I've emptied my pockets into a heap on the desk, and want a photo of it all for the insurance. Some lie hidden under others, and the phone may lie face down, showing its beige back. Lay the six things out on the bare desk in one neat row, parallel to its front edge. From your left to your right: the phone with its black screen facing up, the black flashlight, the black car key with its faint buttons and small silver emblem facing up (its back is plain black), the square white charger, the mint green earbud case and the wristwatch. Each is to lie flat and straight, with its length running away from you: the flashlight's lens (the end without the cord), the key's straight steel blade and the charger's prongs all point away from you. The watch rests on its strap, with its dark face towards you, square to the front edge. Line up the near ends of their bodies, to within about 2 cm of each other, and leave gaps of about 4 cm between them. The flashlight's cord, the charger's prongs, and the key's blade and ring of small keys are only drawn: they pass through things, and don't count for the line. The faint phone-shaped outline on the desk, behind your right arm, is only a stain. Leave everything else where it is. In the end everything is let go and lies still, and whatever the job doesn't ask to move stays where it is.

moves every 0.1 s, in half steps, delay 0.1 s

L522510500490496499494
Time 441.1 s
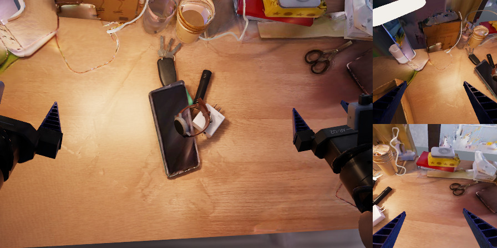C574 R603682302486554583598496519104e620642181 L470656293520560578597501475103e453629178

L544520500482490498494
L583528502472486497486
L603538503461480494489
L617538505459480496482
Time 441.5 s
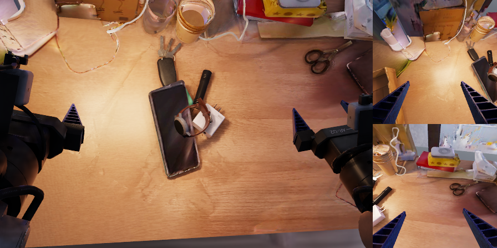C574 R603682302486554583598496519104e620642181 L480662292513573567599495487091e454634190

L619542505460478498488
L621546503460476498482
L619546503458474500488e494436697
L609548502458472506481e493392706
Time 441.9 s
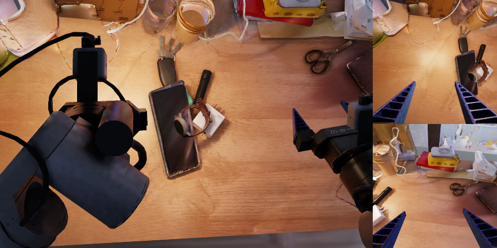C574 R603682302486554583598496519104e620642181 L504671292506590544599489508069e462640225

L603552503457468512487e547404686
L607554506455466514482e606432651
L607548508459468514488
L599548505463468513483
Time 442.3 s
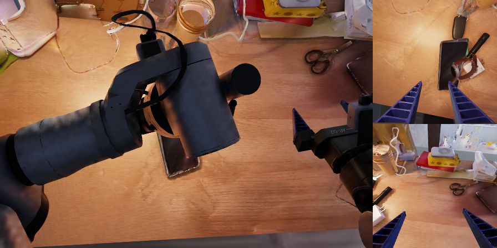C574 R603682302486554583598496519104e620642181 L526682293494599514595501532046e472625257

L592550500465470515489e643470547
L556546501477478512491e595470529
L526542504489486509500
L504526502494494505500
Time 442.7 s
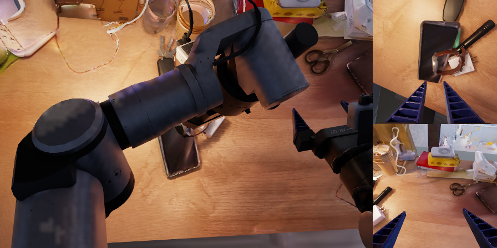C574 R603682302486554583598496519104e620642181 L542691293486599492587516547031e496621265

L504508500
hold
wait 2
L498512502495498494500
L494526501491498489500
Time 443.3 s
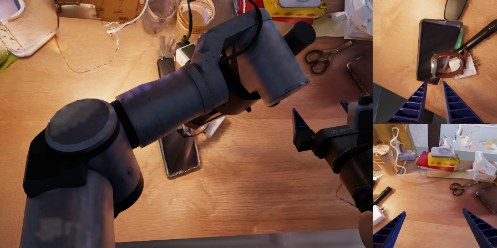C574 R603682302486554583598496519104e620642181 L543694293486598490586517547030e499621265

L490534499493498493500
L491538495496498496500e488494505
L496530496e493486509
L488522501
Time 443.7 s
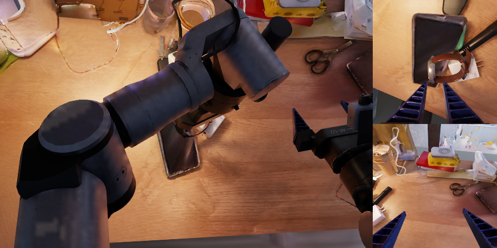C574 R603682302486554583598496519104e620642181 L542700292491599485587515547030e497621265

L498510500500500502470
L500504498500500500470
L498500498500500500483e495486509
L498502500500500500494e495482511
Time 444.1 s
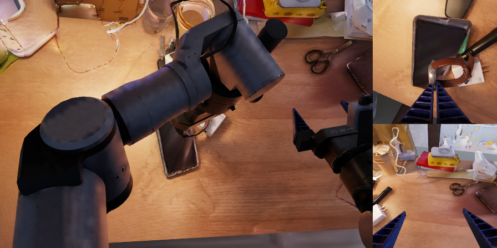C574 R603682302486554583598496519104e620642181 L542702292491599485587515548006e497620266

L498502500500502502494
L500502500500500502495
hold
hold
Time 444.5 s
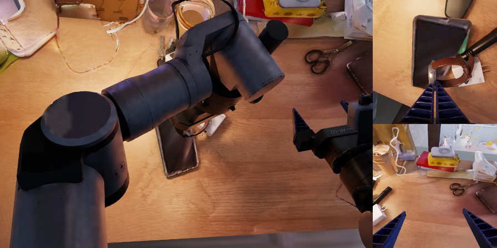C574 R603682302486554583598496519104e620642181 L542702292490599486587515547005e496618267

hold
hold
R487496493498498518494 L502476502
R477492488495494535494 L506452503
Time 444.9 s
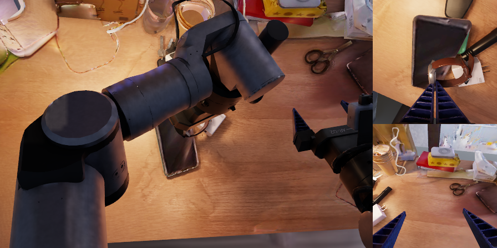C574 R602682302484554583598499520103e622641181 L541702292490598485586516548005e495618267

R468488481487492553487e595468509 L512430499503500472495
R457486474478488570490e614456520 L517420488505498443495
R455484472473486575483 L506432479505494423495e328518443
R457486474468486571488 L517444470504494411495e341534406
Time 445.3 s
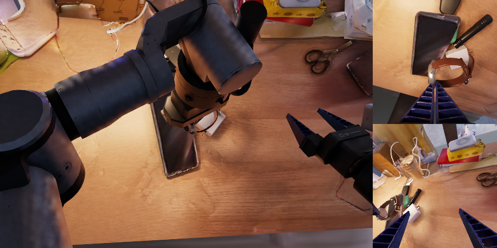C574 R593679297455550574587542524087e638635183 L543688291517598487586492550005e479617264

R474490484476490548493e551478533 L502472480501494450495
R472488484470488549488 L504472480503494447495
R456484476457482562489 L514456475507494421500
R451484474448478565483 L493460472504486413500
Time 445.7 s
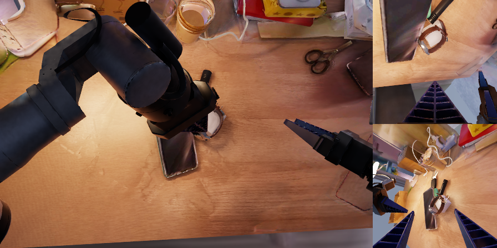C574 R584675292429540558558579517071e648631191 L545680287562578491570450551000e458623249

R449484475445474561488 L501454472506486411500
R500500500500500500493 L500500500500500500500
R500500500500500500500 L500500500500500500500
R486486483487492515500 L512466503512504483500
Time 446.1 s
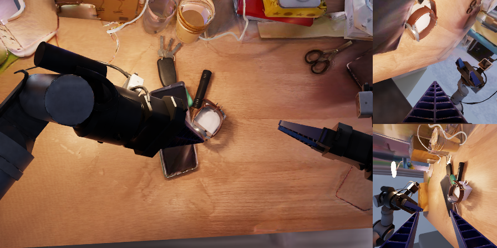C574 R578673289416531544536593504056e649634200 L545675283586552495546428552000e452631232

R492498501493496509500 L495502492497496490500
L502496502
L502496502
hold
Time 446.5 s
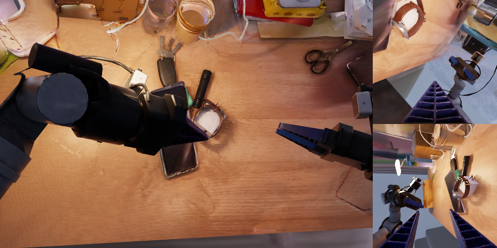C574 R577672288413528540531595501056e649634202 L545673283588547496542425551000e452631232

hold
L505508506493498515514
L507518509489496529507
L511528515484492546509
L512540517477486560500
L516542521478482568513
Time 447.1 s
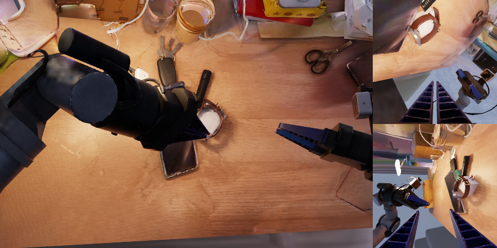C574 R577672288413528540531595501056e649634202 L546679286574568495555445563009e454627240

L518544520480480570510
L516546519486480568513
L510548521490480563508
L507544513494486543506
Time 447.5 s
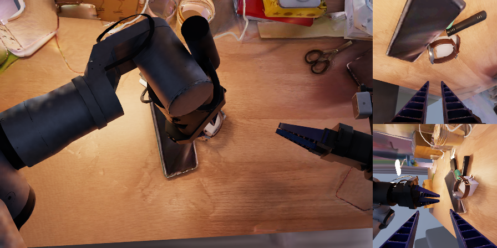C574 R577672288413528540531595501056e649634202 L549689290534594492561484578025e469621259

L505540510496492524500e562508514
L496526504497494512500e528512501
L500508500
L496500502
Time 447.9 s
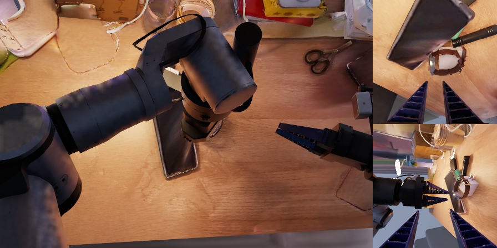C574 R577672288413528540531595501056e649634202 L551695291519598491558496581029e481621263

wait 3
L498514500500504502500
L500528500500508502500
L504536498
L504538498
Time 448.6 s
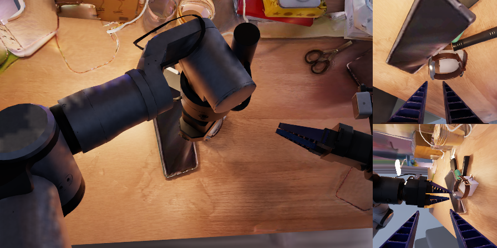C574 R577672288413528540531595501056e649634202 L550699292518598491560496580029e482622263

L504530496
L504522496
L504512498500500500471
L502504498500500500471
